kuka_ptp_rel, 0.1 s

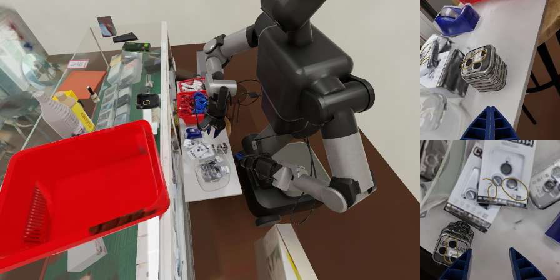R joints -53 -41 65 -121 -47 88 -41, 281 -65 141, 16 9 -98, 59 -81 2, 34. L joints 3 53 -68 -103 -124 18 -17, 166 45 65, 48 -76 -44, -85 -27 -45, 0. Camera 424 535 938, -13 -57 -81, -98 22 0

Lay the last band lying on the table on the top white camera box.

R: PTP_REL {A1 0.42, A2 0.32, A3 -0.15, A4 -1.33, A5 0.93, A6 1.47, A7 3.37}
R: GRIP(34.7)
